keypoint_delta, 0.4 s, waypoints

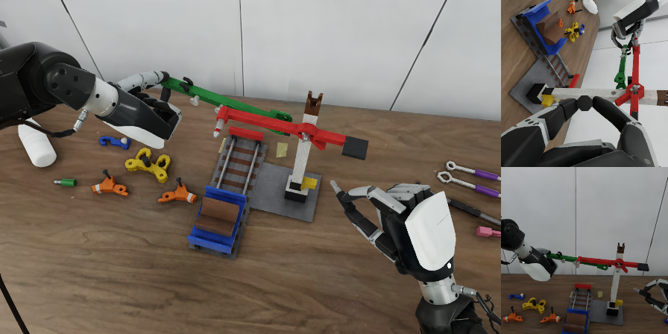R 142 542 224, -69 40 60, -20 -91 37, 14, tips -7 139 176, -5 173 171, -12 129 110, -34 125 105, -51 127 109. L -150 537 452, 36 7 93, 0 100 -7, 13, tips 51 140 168, 46 174 162, 41 132 105, 62 128 97, 78 128 96. Camera 759, -1 88 47, 100 1 0

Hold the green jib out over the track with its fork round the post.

R500500500497487505503513495t500499500i500500500 L513499501498489501498514499t500500500i500500500
